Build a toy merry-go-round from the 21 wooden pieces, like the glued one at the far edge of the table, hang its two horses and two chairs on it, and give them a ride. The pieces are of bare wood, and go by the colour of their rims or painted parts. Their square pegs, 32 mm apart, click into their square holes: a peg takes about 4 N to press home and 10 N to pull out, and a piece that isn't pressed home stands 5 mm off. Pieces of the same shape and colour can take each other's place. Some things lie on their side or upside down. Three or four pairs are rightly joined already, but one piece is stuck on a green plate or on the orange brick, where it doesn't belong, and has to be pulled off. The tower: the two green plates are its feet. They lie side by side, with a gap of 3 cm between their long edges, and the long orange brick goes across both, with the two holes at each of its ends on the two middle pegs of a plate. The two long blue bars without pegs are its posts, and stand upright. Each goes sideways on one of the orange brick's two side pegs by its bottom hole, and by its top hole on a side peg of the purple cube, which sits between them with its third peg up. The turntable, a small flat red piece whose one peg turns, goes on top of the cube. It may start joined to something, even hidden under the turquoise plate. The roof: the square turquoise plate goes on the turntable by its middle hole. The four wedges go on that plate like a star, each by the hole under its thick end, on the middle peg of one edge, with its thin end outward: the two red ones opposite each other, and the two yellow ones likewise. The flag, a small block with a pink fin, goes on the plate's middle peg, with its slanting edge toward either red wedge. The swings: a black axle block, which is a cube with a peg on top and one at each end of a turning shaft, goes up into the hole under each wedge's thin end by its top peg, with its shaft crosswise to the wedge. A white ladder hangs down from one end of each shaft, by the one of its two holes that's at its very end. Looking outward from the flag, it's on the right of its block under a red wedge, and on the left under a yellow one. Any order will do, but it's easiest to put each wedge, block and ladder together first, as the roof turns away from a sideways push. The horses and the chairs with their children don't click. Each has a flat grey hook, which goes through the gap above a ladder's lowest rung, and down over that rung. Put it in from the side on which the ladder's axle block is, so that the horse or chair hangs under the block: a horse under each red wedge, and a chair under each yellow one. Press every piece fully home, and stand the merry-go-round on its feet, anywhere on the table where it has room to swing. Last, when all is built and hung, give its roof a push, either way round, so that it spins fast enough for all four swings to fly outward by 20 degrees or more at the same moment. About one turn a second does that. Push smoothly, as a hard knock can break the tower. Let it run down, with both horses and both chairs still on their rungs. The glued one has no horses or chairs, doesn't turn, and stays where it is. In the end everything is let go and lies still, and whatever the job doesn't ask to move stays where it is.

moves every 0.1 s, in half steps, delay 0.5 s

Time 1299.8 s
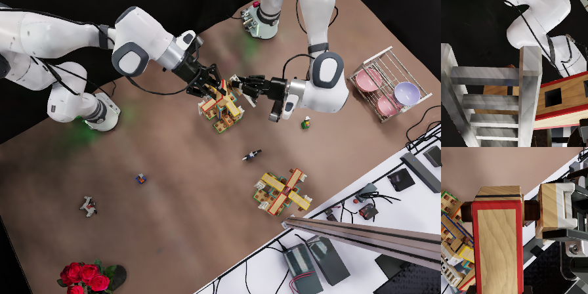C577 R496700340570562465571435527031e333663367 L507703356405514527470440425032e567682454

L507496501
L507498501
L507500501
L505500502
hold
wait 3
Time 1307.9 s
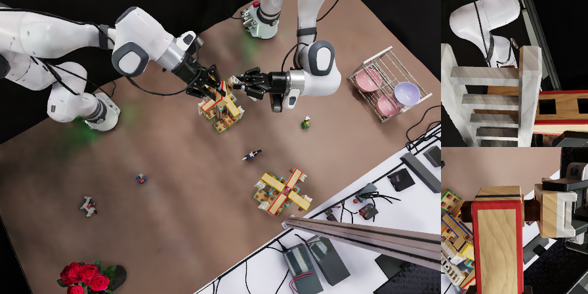C577 R496700339570562464572435527031e333663367 L506703355400496498503467406032e566672469

R502496504 L511492504
R502496504 L521482507
R504496503 L529472513502498499490
R502496504 L535462516
L534450519506494499490
R497504499 L534442523509492500490
R494508492 L527432527512490501490
R494510487 L521428530513490503490
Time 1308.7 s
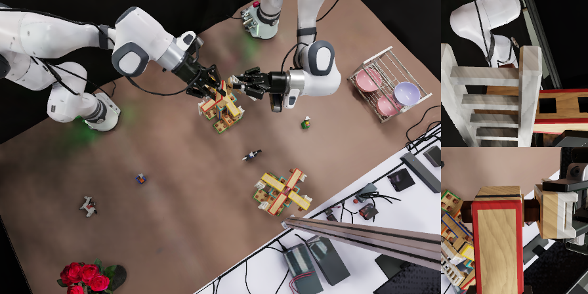C577 R496700339570562465571435527031e333663367 L506702355400496499502466406032e566671470

R494510487 L519440529513490503490
R494510487 L516450528512490501490
R495508489 L514458524512490501490
R496504493 L513464522510490502490
R498502496 L513466521510490502490
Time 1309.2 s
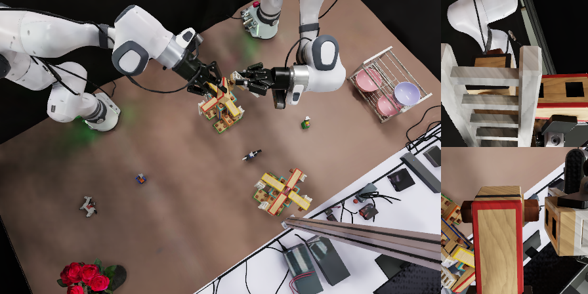C577 R497698341572561466569434528031e333663367 L508696356400495498504467406032e566670472

L510472520510492502490
L510472520510492502490
L508470521510492502490
L507468519510492502490
L507472519510492502490
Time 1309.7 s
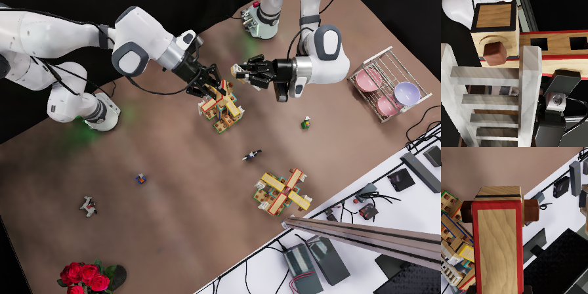C577 R496699340570562465571435527031e333663367 L508689358400495495506469405032e565668477

L509476518509494500490
L509482518507494501490
L511486517507494501490
L513488516507494501490
L512486514507494501490
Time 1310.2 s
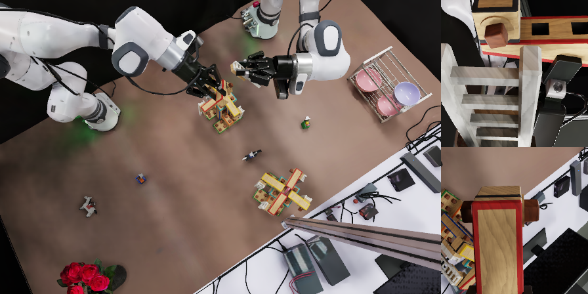C577 R496699340570562465571435527031e333663367 L508686358400494494508471405032e565667479

L510486515506494499490
L511488513
L509494509
L508500503
L505504497
